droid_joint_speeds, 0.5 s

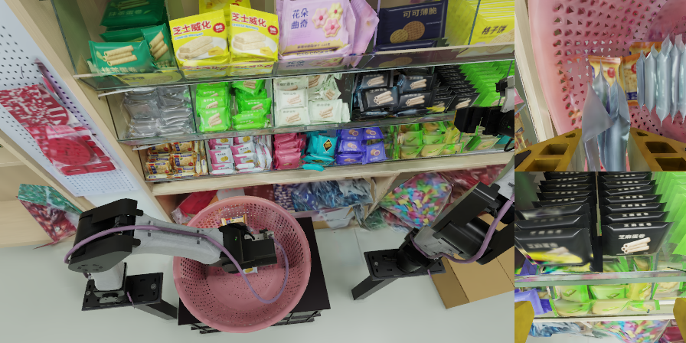R joints -52 70 75 -52 -41 -34, 272 -571 302, 84 -1 -55, -1 -100 -1, 94. L joints -88 108 64 -42 -40 3, 117 70 42, 64 -4 -76, -77 -2 -64, 26. Camera -193 26 846, 54 -3 -84, -9 -100 -2

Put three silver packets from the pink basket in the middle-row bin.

[0.00, 0.00, 0.00, 0.00, 0.00, 0.00, 0.00, 0.00, 0.00, 0.00, 0.00, 0.01, 0.01, 0.76]
